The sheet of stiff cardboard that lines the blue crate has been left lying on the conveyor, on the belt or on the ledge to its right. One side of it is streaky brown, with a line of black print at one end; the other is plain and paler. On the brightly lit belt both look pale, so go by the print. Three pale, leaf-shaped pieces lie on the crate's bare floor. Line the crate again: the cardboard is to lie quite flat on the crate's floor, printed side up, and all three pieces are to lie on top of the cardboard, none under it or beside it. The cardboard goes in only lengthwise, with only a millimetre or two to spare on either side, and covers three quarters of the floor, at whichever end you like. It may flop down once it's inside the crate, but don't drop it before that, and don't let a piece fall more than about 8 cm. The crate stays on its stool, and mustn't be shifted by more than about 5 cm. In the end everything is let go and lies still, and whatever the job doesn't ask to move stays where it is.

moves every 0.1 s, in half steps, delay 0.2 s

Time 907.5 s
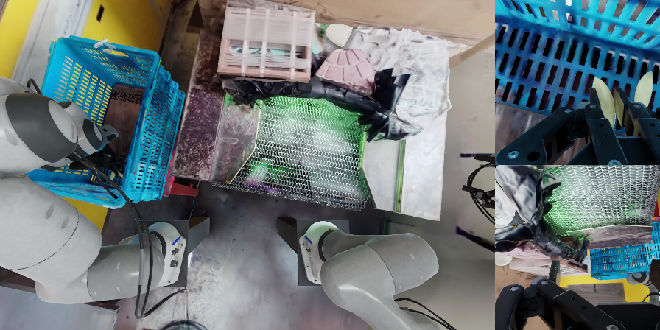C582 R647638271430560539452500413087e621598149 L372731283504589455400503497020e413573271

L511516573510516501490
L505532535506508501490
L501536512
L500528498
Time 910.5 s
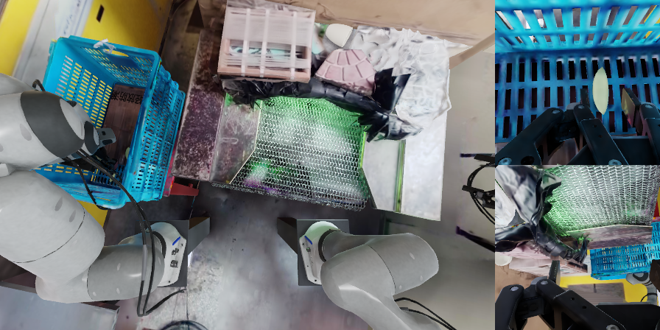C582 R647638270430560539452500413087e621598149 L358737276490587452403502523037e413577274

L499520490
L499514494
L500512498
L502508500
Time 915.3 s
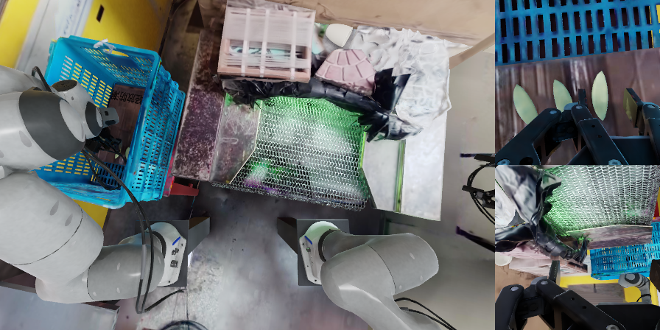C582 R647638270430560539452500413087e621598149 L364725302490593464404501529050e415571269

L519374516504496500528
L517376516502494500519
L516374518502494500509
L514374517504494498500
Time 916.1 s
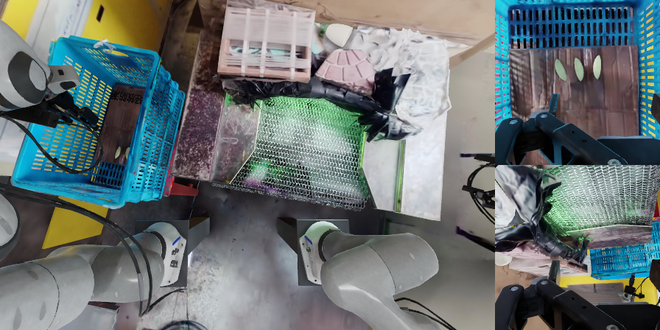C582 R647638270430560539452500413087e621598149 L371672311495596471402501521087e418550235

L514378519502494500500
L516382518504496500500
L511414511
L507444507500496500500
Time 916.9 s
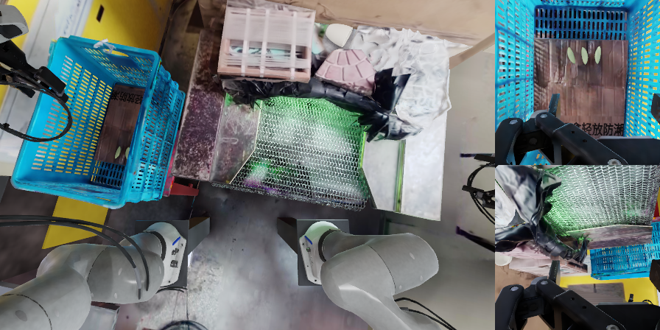C582 R647638270430560539452500413087e621598149 L376638316497597475401501517087e418547223

hold
hold
hold
hold
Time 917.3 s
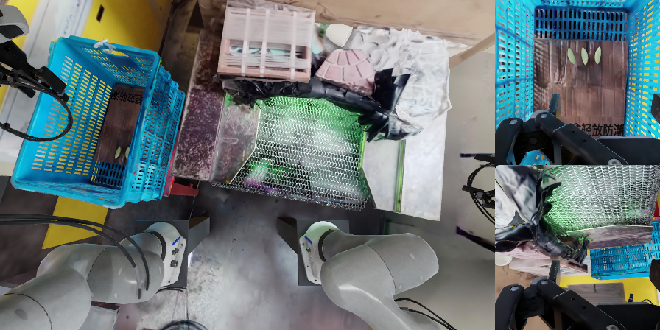C582 R647638270430560539452500413087e621598149 L376639316497597474401501516087e418547224

hold
hold
hold
hold
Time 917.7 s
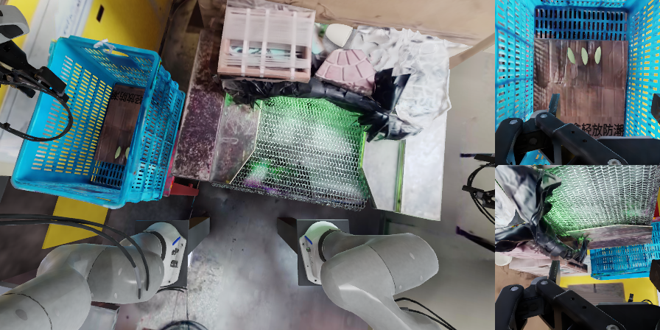C582 R647638270430560539452500413087e621598149 L376639316497597474401501516087e418547224

hold
hold
hold
hold
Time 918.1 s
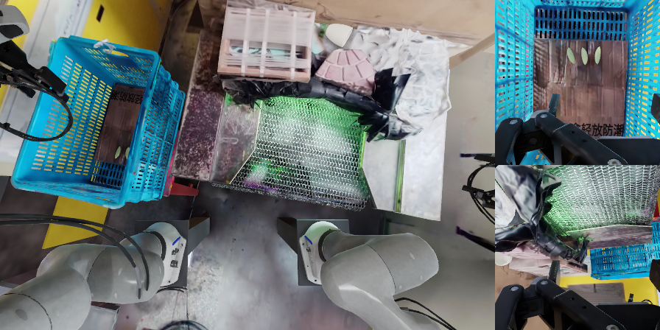C582 R647638270430560539452500413087e621598149 L376639317497597474401501516087e418547224

done
